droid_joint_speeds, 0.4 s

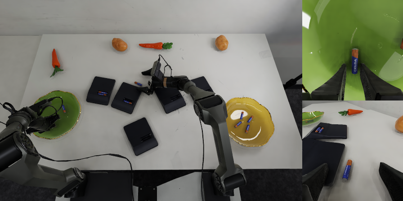R joints 17 148 -99 -82 -54 50, 490 39 22, 24 91 -34, 97 -26 -2, 94. L joints 37 99 -46 -4 34 10, 244 473 17, 12 8 -99, 51 -86 -1, 23. Camera 5 -5 857, 41 -1 -91, -1 -100 0

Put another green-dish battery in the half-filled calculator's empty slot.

[0.00, 0.00, 0.00, 0.00, 0.00, 0.00, 0.06, 0.01, 0.00, -0.01, -0.01, 0.00, -0.02, 0.86]
